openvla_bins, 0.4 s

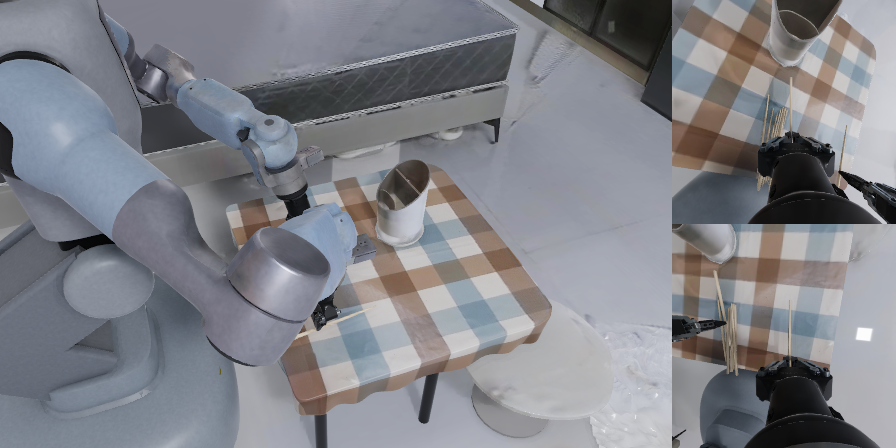R -35 203 1140, -8 63 77, 44 71 -54, 5. L -40 73 1278, 28 80 53, 60 28 -75, 4. Camera 977, 0 -74 -67

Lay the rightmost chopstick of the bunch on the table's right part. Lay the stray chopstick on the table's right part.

136 142 120 135 126 131 0 131 158 94 123 157 145 0
